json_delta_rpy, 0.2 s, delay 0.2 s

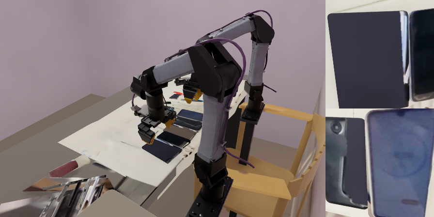R 244 -111 95, 4 24 -97, 1 -97 -24, 88. L 254 183 79, 3 -21 -98, -21 -96 20, 92. Camera -134 864 600, 42 -77 -47, -88 -48 0

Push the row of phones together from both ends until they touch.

{"right": {"position": {"x": 2.6, "y": 14.1, "z": 29.6}, "rotation": {"roll": -2.8, "pitch": -5.6, "yaw": -1.2}, "grip": 0.93}, "left": {"position": {"x": 1.5, "y": -13.6, "z": 27.1}, "rotation": {"roll": 2.2, "pitch": -5.3, "yaw": 2.5}}}
